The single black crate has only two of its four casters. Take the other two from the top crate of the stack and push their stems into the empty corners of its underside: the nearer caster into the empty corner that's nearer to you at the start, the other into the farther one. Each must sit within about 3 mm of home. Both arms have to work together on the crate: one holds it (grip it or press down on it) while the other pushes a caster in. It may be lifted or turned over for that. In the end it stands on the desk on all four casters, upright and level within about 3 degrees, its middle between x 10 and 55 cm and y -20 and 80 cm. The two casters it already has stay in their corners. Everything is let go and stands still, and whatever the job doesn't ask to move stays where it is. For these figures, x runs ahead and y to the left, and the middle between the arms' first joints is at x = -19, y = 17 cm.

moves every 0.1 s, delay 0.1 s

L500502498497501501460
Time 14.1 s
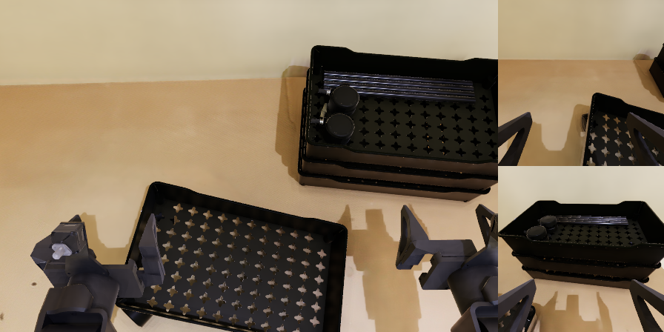C564 R558627297497532595600504502099e571642181 L448629296501535594600499499099e436642180

L501503496494502501460
L501505492488504502460
L501505488483507504470
L499501489482508506485
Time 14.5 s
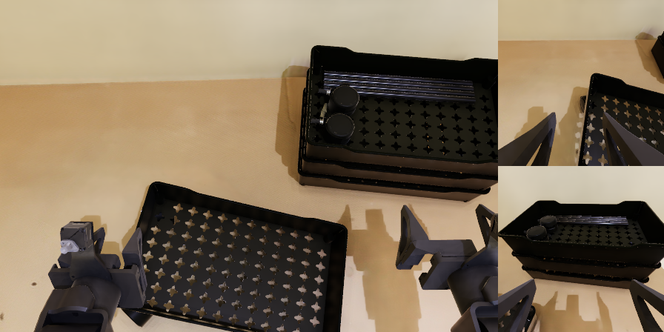C564 R558627297497532595600504502099e571642181 L449637290504557582600500495038e433641181

L501499491482508505500
L504500493484508504500
L503501494487507504500
L503500497491505503500
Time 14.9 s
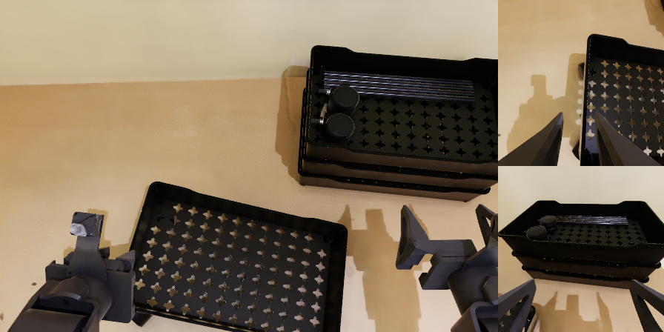C564 R558627297497532595600504502099e571642181 L448640286507576565599503486033e428639186

L503499500495504502500
L503498502499503501500e487495508
L501498503e488495505
L501498503
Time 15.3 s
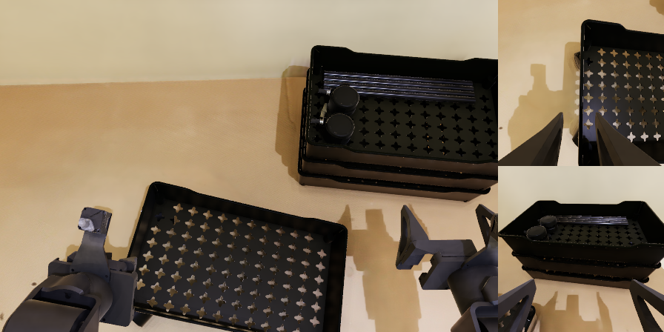C564 R558627297497532595600504502099e571642181 L449640284507581558598505482033e424638189

L503498503
L503498503
L502498503
L500499502
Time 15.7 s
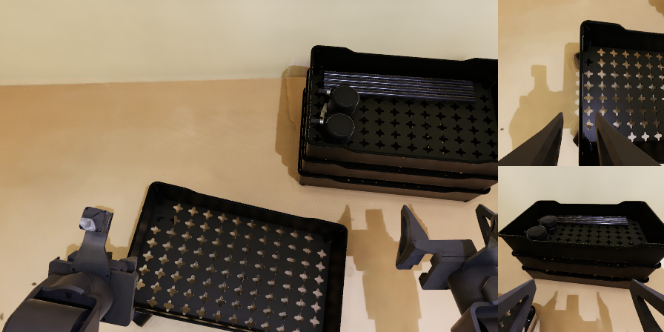C564 R558627297497532595600504502099e571642181 L449640284508581559598504481033e423638189

hold
hold
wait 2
L500506504
L501511507
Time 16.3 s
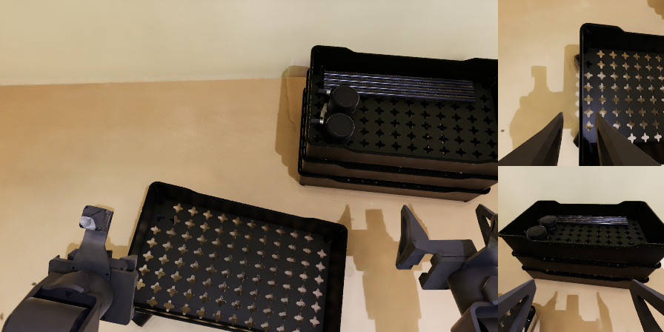C564 R558627297497532595600504502099e571642181 L449640285508580559598504481033e423638190

L502520511498500500500
L504525515
L504527516e499498511
L503527515e498498511
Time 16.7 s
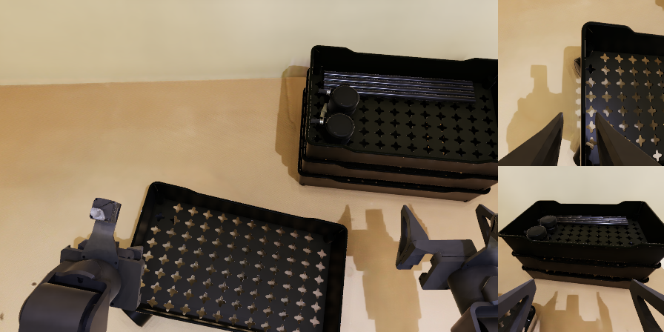C564 R558627297497532595600504502099e571642181 L450648291508580560598504481033e423637192

L503521510
L498514507
L500506504499500501466
L501503501499500501466
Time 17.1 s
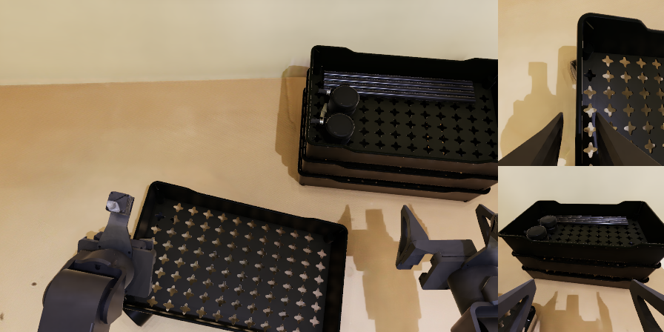C564 R558627297497532595600504502099e571642181 L451653294509581559598503481026e423637194

L500503499499500500481
L501504498
L500504498
L500504498
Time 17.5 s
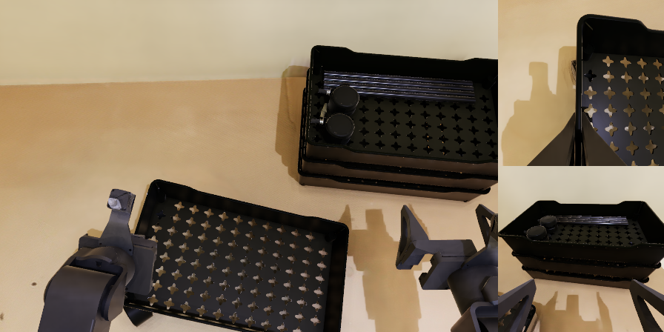C564 R558627297497532595600504502099e571642181 L451653295508581559598504480004e423637195

L496504502499501500496
L492503506
L480503515499503500496
L472504521499505501496
L461504525499503502496
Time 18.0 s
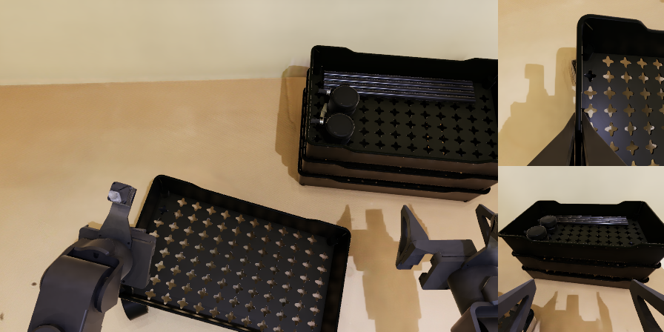C564 R558627297497532595600504502099e571642181 L450653298513580558596503473004e420635198

L461505524499502501496
L471505517499502500496
L480505510
L489504504498499500535
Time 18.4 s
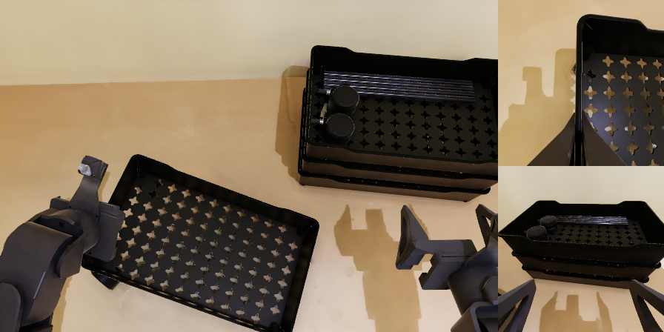C564 R558627297497532595600504502099e571642181 L439652307515580558595505468004e412630205

L495504501498499500535
L498503499499500499526
L498504498499500499507
L497504498
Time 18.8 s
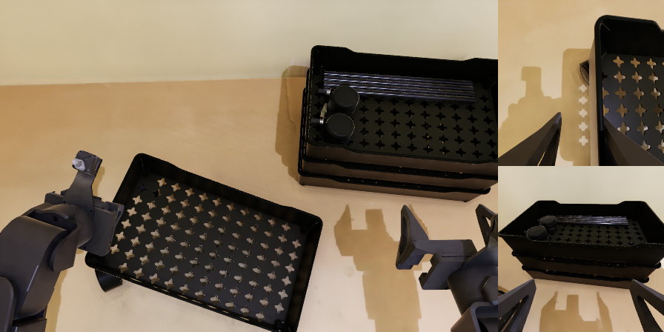C564 R558627297497532595600504502099e571642181 L438652309516580558595505468037e411629206

L497504498
L498504498
R498498504498500500477 L496498493
R496496509495499499477 L495491488
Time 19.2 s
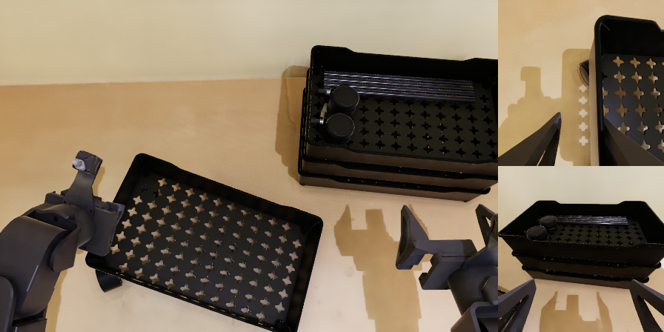C564 R558627297497534594600504502093e571642182 L438652308516581557595504468038e410629206

R492486521492499499488 L493472477
R487481530489498498500 L493454469
R483479535488498499500 L516454476505501503500
R481482535486498499500 L541464483506502504500e507504501
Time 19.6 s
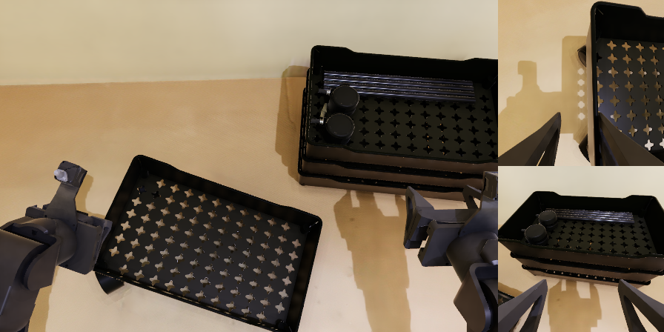C564 R556623304497548588600502502074e570640196 L435645299514584553595504470038e409629202

R480488536485497499500 L565479487504504503500e519508511
R482491536485497499500 L576488488502507504500
R483497536484498498500 L577489492502507502500
R482502535484498498500 L573484495504505502500
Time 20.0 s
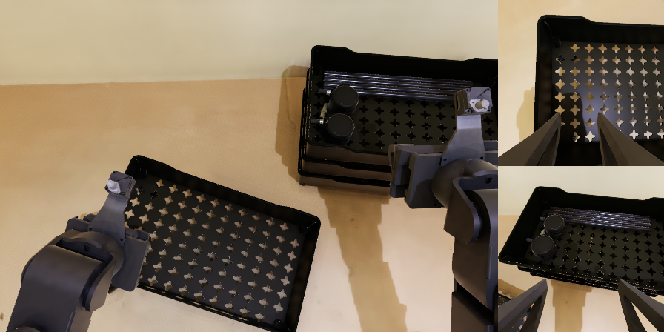C564 R550618317496567574600501505074e568634220 L454642294507585552594512469038e416632204

R480505535484497499500e497471548 L571486495504505502500
R481507534483497498500e498468547 L572490493503505501500e542507519
R483507534482497497500 L569499494502505501500e543506515
R486507534482498498500 L565507495501505503500
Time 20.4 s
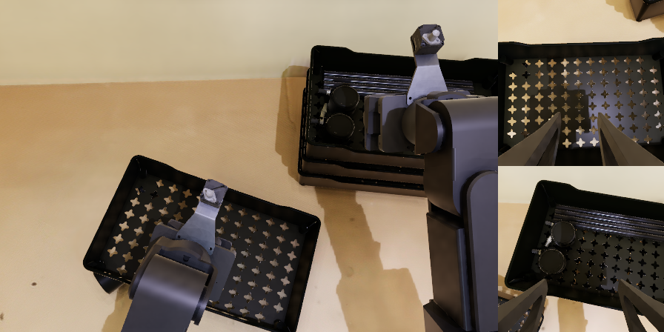C564 R544619330496582558600500507074e566622239 L479640291504584554592518466038e433636210

R481508533482497499500 L563518493499503503500
R478509532481497499500 L563522492499504503500
R496509530483498492500 L555523491498503503500
R505509527485500494500e490452531 L549523491498502503500
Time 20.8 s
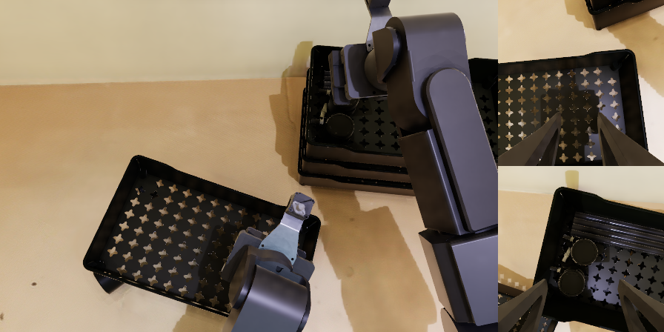C564 R534619343493593537599502512074e566604256 L502647290500584555590524463038e449638213

R499511516488501497500 L535517493
R490509508491500500500 L524513492497502500500
R492505503496499500500 L510506495
R499502501 L506501496
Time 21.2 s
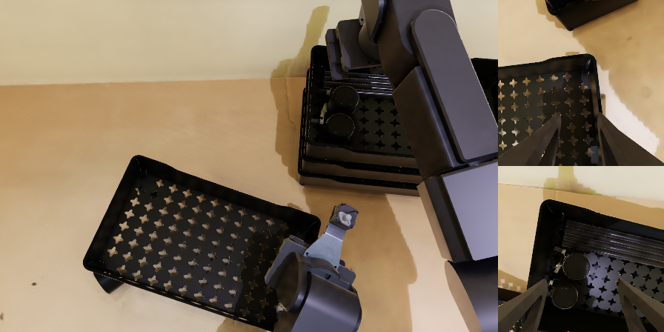C564 R535622350498597525599499512074e564591264 L513653288499585552589525461038e458638213

L505498497
L505498497
L505498497
L505498497
L504498497
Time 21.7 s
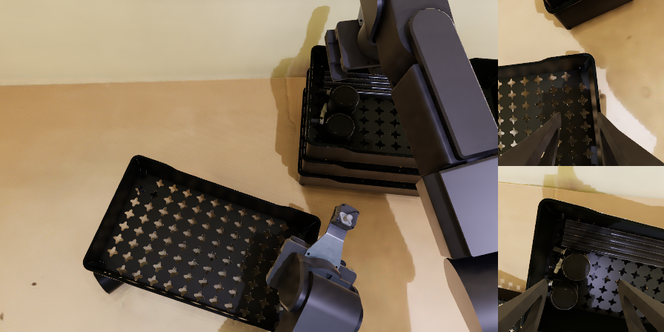C564 R535622349498597524599499512074e563590265 L514653288499585552589525461038e458638213

L503498498
L501498499
L501498500
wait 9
R498505500499500500500 L506500504
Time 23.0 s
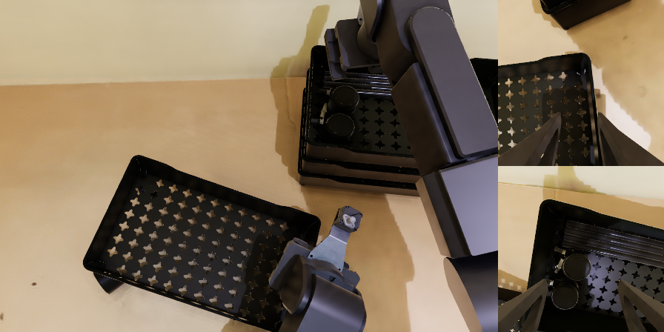C564 R535622350498597524599499512074e563590265 L514653287500585552589524461038e460638213

R497511500498499500500 L513500508
R495522498497498500500 L514513514
R497529498497498499500 L508523518
R499524497497499499500 L499522514e495494517
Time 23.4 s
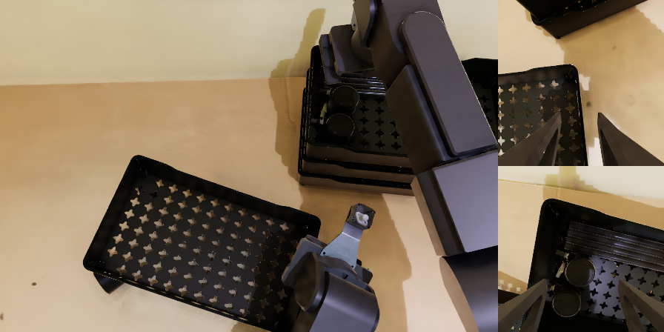C564 R533626350497597524599500514074e562590265 L520654290502584554589523461038e463638214

R500521496497500499500 L497520511e492494517
R500517497 L497516514
R500518496e503500500 L490520513
R500515497e504499500 L489520510498499502500
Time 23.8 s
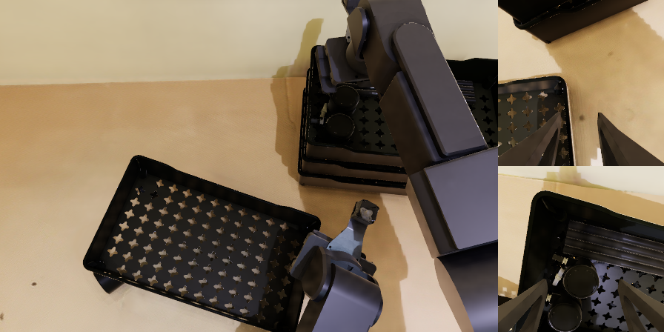C564 R532631350495597522599502514074e561590265 L523660292503584554589522460038e463636217

R509514497499500496500 L490516510e489495514
R510511498 L489512509499498502500e488494516
R509511499499501498487 L489510510500500505500
R510514498499501498487 L492510509
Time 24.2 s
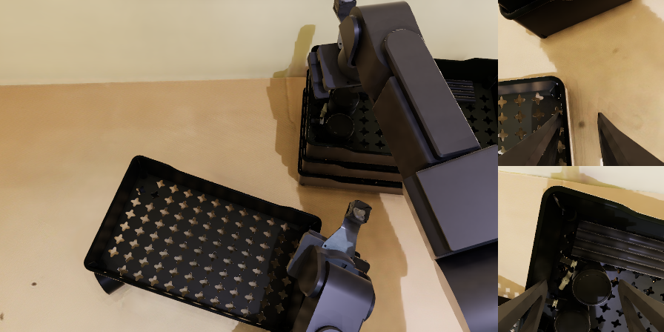C564 R530634350495597522599502515072e561589265 L522664294503585553589522461038e461635220

R509514497499501498493 L493510510
R507513498 L494509511
R507514497 L494507510e492493515
R507512495498500498500 L493505508e491494514
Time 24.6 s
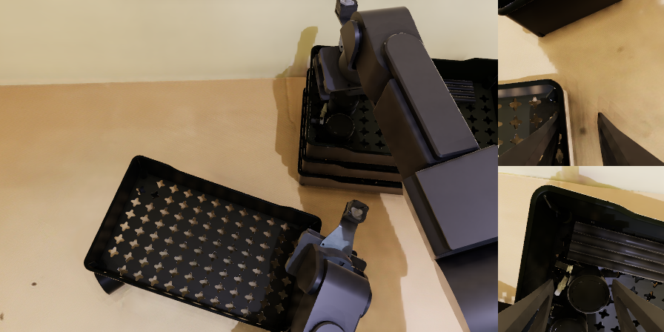C564 R531636351495597523599502515061e561589265 L522667295502585552589522461038e461635221

R506509496e505499500 L491501509501501503500
R506508497e505499500 L489504507
R511506498500500496500 L490504506
R513505499500501497500 L492503505
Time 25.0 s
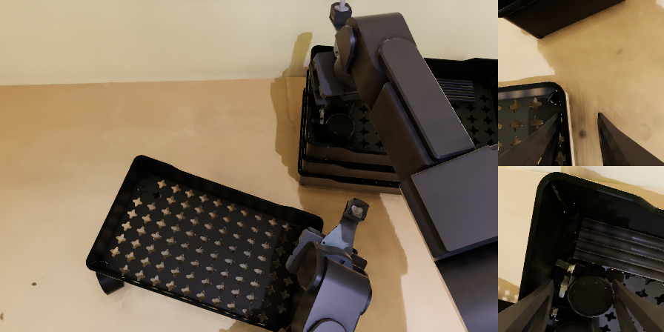C564 R530638350495597522599502516061e561589265 L522667296502585553589522460038e460634223

R507505498 L496500504
R502504498 L498500502
hold
hold
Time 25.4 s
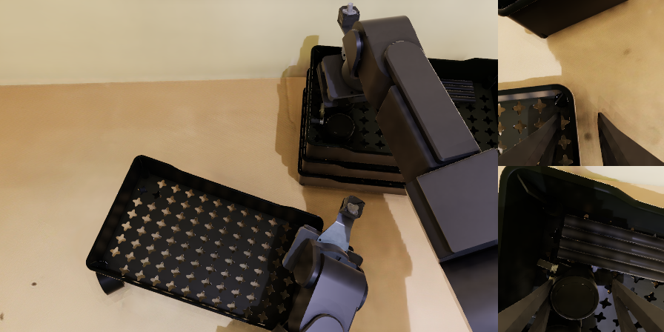C564 R533639350497598521599500515061e562589265 L521668297501585552589523461038e459633224

hold
hold
hold
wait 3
R500500500500500500460 L500500500500500500461
